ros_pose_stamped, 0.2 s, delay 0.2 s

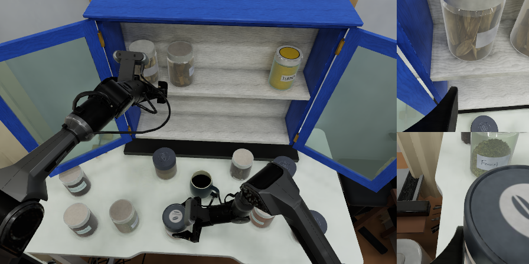R 233 81 69, 1 87 -49, 100 -2 -1, 86. L 457 171 460, 81 -7 -59, -9 -100 0, 99. Camera -90 4 965, 62 2 -79, 4 -100 0
right_pose: {position: {x: 0.2328, y: 0.0810, z: 0.0687}, orientation: {x: -0.618, y: -0.603, z: -0.358, w: 0.356}}
right_gripper: {position: 0.0859}
left_pose: {position: {x: 0.4571, y: 0.1708, z: 0.4603}, orientation: {x: 0.890, y: -0.041, z: 0.453, w: 0.019}}
left_gripper: {position: 0.0993}

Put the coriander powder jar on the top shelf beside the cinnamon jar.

right_pose: {position: {x: 0.2310, y: 0.0830, z: 0.1176}, orientation: {x: -0.612, y: -0.602, z: -0.363, w: 0.364}}
right_gripper: {position: 0.0756}
left_pose: {position: {x: 0.4563, y: 0.1692, z: 0.4683}, orientation: {x: 0.883, y: -0.043, z: 0.467, w: 0.025}}
left_gripper: {position: 0.0998}
